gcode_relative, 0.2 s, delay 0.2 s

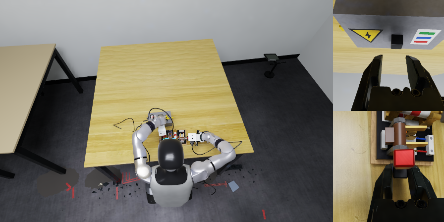R 283 -134 47, 28 65 -71, 93 -1 36, 18. L 423 55 104, 62 4 -79, -8 100 -1, 33. Camera -199 20 1181, 53 -1 -85, -3 -100 -1

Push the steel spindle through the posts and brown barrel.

T1 G91 G1 X-0.1 Y0.0 Z-0.1 A-0.1 B-4.1 C0.0 S2.7
T2 G91 G1 X0.1 Y-0.7 Z1.0 A0.0 B0.0 C0.0 S33.0
